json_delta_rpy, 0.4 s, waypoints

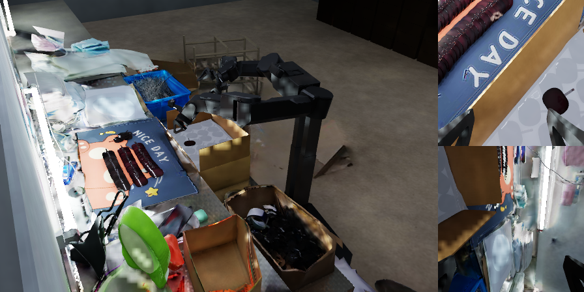R 374 -238 237, 93 2 -37, 37 -1 93, 99. L 553 -52 149, 38 -35 -85, -66 -75 1, 69. Camera 914 1482 1116, -28 -78 -56, -94 34 0

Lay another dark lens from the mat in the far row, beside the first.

{"right": {"position": {"x": -0.5, "y": 0.9, "z": 2.0}}, "left": {"position": {"x": 93.6, "y": 107.3, "z": -16.1}, "rotation": {"roll": -5.1, "pitch": 3.5, "yaw": 6.8}, "grip": 0.78}}
